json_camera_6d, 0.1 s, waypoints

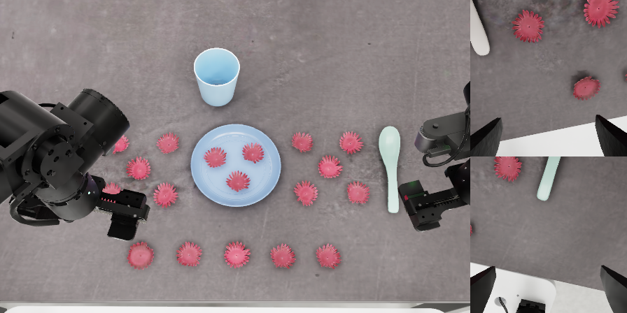R 282 72 629, -2 42 91, 97 -23 13, 87. L -191 85 632, -3 42 91, 97 22 -7, 75. Camera 730, 2 -42 -91
{"right": {"position": [0.282, 0.072, 0.629], "rotation": [-0.259, -0.877, 0.405, 0.966, -0.225, 0.129], "gripper": 0.087}, "left": {"position": [-0.191, 0.085, 0.632], "rotation": [0.230, -0.883, 0.410, 0.973, 0.219, -0.072], "gripper": 0.075}}

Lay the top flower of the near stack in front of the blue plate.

{"right": {"position": [0.282, 0.072, 0.628], "rotation": [-0.262, -0.875, 0.407, 0.965, -0.229, 0.129], "gripper": 0.088}, "left": {"position": [-0.212, 0.083, 0.626], "rotation": [0.251, -0.875, 0.414, 0.968, 0.236, -0.089], "gripper": 0.083}}
